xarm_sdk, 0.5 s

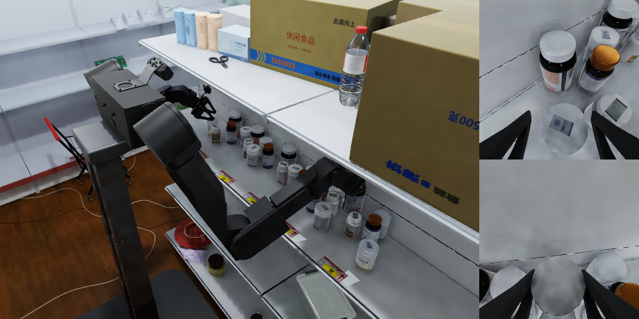R 541 -408 154, 80 -10 -59, -13 -99 0, 49. L 476 352 103, 61 -52 -60, -65 -76 0, 65. Camera -298 -921 870, 49 67 -56, 81 -59 0
right.set_servo_cartesian([540.7, -408.3, 153.7, 180.0, -53.7, -7.4])
right.set_gripper_position(418)
left.set_servo_cartesian([476.2, 352.4, 102.8, 179.9, -53.4, -40.2])
left.set_gripper_position(556)

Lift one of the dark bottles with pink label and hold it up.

right.set_servo_cartesian([540.7, -408.3, 153.6, 180.0, -53.6, -7.4])
right.set_gripper_position(61)
left.set_servo_cartesian([473.4, 348.6, 79.3, 179.6, -53.1, -33.9])
left.set_gripper_position(565)
